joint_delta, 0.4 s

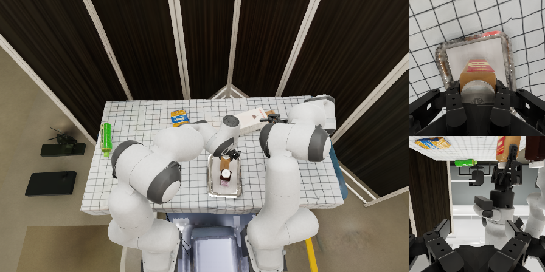R joints 11 35 -48 -116 75 51 -19, 468 -265 263, -2 100 1, -100 -2 0, 85. L joints -11 12 -30 -133 6 140 -74, 379 -88 122, -6 1 -100, -28 -96 1, 43. Camera -118 13 1253, 49 1 -87, -3 -100 -2

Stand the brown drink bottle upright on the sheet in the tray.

R500500500500500500501501 L500497499499501498499532
